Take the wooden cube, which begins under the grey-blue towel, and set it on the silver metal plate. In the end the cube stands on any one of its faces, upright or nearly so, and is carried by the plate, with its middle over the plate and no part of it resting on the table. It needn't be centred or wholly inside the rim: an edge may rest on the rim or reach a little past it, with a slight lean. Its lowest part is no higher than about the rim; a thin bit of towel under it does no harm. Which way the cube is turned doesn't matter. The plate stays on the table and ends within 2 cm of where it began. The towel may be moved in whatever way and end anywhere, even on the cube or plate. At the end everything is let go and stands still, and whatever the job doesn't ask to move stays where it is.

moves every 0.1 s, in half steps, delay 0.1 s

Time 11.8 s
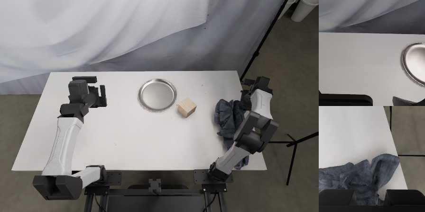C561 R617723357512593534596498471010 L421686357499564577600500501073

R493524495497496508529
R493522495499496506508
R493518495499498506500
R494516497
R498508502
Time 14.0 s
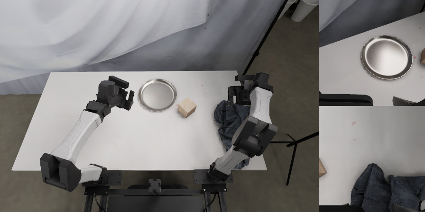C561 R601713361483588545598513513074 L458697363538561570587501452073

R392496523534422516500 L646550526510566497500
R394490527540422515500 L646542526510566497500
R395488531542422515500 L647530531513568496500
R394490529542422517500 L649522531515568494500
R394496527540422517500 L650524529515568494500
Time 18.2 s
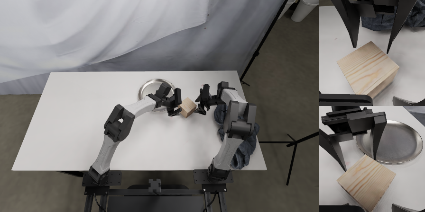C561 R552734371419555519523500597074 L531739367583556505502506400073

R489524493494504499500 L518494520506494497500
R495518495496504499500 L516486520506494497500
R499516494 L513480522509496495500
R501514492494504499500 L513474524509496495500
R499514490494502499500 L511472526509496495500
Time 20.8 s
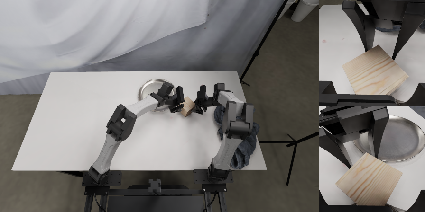C561 R549738372421557521528504596049 L533739372581557511508507401048

R462496497503492504500 L549500480503508492500
R460496495503492504500 L549500480503510492500
R462496495503490504500 L549498480503510492500
R460496495503490504500 L549500480505510493500
R460496495503490504500 L549498478505510493500
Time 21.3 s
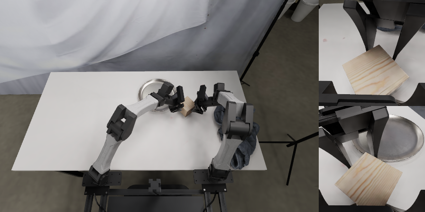C561 R549738372421558522529504595049 L533739372581558511509507401048

R460496495503490504500 L549498478505510493500
R462496495503490504500 L549500478505510493500
R460486495503490504500 L551484478505510493500
R458476495503490504500 L553470478505510493500
R456450494503490504500 L553442478505510493500
R458422495503490504500 L553414478505512491500
R456392496503490508500 L551386480506512487500
R458366499507490511500 L555360483508514483500
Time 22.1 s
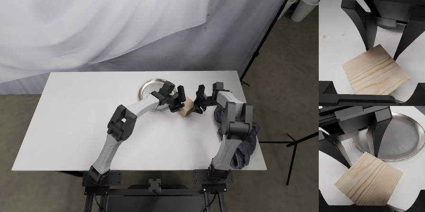C561 R549737371423561520529505596049 L532738372577563511510505401048

R453360502508492513500 L550354486511514479500
R445364501508490517500 L542356485509516479500
R442392495506490519500 L541382481508516481500
R443416491503490521500 L539402475508516481500
R447432487503490521500 L544418471508518481500
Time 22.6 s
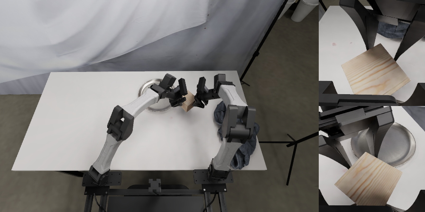C561 R549724374426564521530502596048 L532726374577563513512506401048

R449438488503490521500 L548424472509518479500
R449436490505490521500 L548422472511518479500
R449436492507490521500 L550420474511518479500
R451436492507490521500 L549422476511518479500
R451436492507490521500 L549420476511516479500
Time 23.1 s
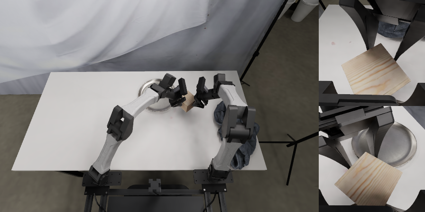C561 R548724373426564520530504595048 L532726374576564512511504401048

R451436492507490521500 L549420476511516477500
R450436494509490521500 L551420478513516477500
R452438494510490519500 L549424478513516477500
R452440494507490521500 L549426478511516477500
R452442494507490521500 L549428478511516479500
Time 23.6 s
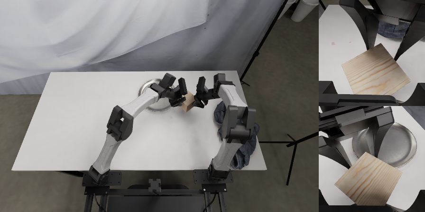C561 R548723373426564521530504595048 L532725373576564512511504401048

R452444494507488521500 L549430478511516479500
R452444494507488521500 L549430478511516479500
R428444509507488521500 L525428493511516479500
R404446524507486521500 L503428508511514479500
R382446540507486521500 L479430522511512479500
R369452550507484523500 L466432530513512479500
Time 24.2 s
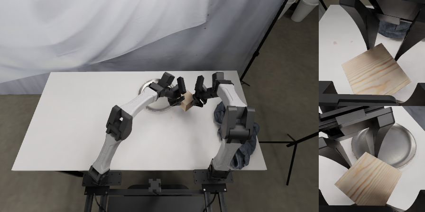C561 R546722375427565521530503595048 L529724375577563512512504401048

R374462543505484525500 L471440525511514479500
R376474537499484524500 L474450517510516481500
R379480533497484522500 L476452515508518481500
R385480530497484522500 L482452514510518481500
R383476534497486522500 L478448515510518481500
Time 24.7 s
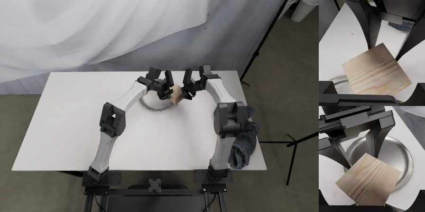C561 R530720386426564520527500596048 L513723385576563517517505402047

R383474536497486520500 L479446520510518481500
R389474534497486520500 L484446518510518481500
R387476534498488518500 L483446520510520481500
R391482533496488516500 L488454519509520479500
R398490527494490513500 L494462513505522478500
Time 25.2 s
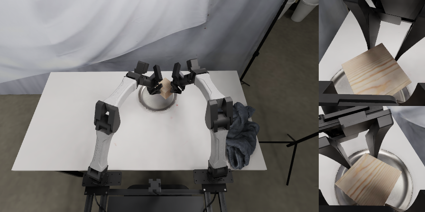C561 R515717396423561519523499597048 L498720394575563521521508403047

R396510527493488511500 L494484513503522480500
R398526523493488509500 L495500511499522480500
R412528513491488509500 L508502501499522480500
R430548499493490509500 L526522487499524480500
R447558489493492509500 L543532479499524478500
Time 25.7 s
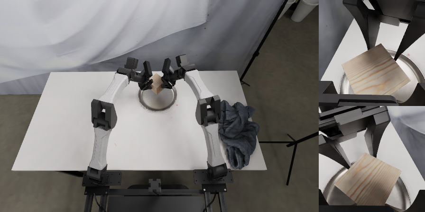C561 R502720404421559517521500598048 L485722403574563524523510403047

R457550489497492510500 L555528477501524478500
R459548493499490510500 L557528481503522478500
R458540499505490511500 L554522487505520478500
R458538501507490511500 L556520489507520479500
R458534499507490511500 L554518487505520478500
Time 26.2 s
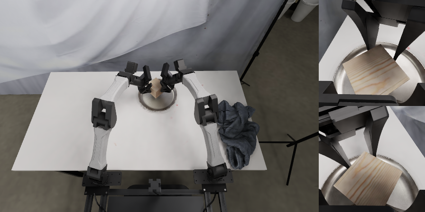C561 R501730403422561514522505597048 L485731401575563522521508403047

R458522499507488511500 L554508487503520478500
R458518499507488511500 L554504485503520478500
R458518497505488511500 L554504485503520478500
R458522495505488511500 L555508483503520478500
R459524493505488511500 L555510481501520478500
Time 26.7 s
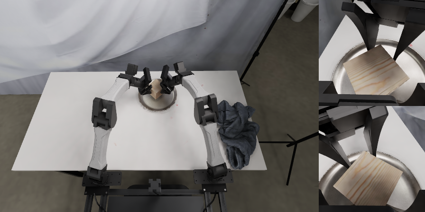C561 R501734403422561515522504597048 L485734402575562522521509403047

R459526493505488511500 L555512479501520480500
R459520493505488511500 L555508479501520480500
R457514493505488511500 L555500481501520480500
R459508493505488511500 L553496480501518480500
R459506493505488511500 L553494478501518480500
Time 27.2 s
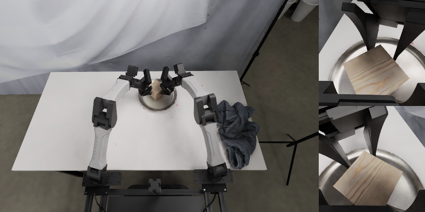C561 R501737404422561515522504597048 L485737402575562522521510403047

R457506493505488511500 L553492478501520480500
R457506491504488513500 L553492478499518480500
R457504491504486513500 L553490476499518480500
R457504491502486512500 L553490476499518480500
R457504491503488510500 L553490476499518480500
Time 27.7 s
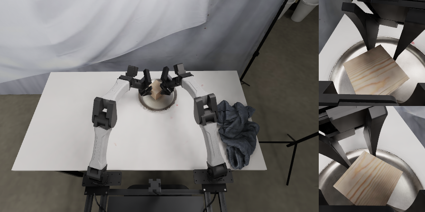C561 R501737404422561516523504597048 L485737403575562522521510403047

R485508490503488510526 L527496477499518480526
R511514489503486510526 L499500478499518480526
R538514489503488510515 L471502478498516486516
R571510495501494506500 L434506484495508493500
R583486496 L419486486494504497500
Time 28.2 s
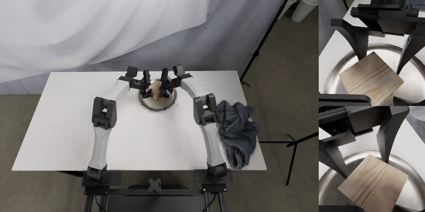C561 R500739401419558511517504598074 L487736401582555518514511402075

R588452505 L413468485494502499500
R574414505508498503500 L424438482494502501500
R558382505510496503500 L442402483
R539352507514496504500 L462374485
R530340506513496506500 L470366482
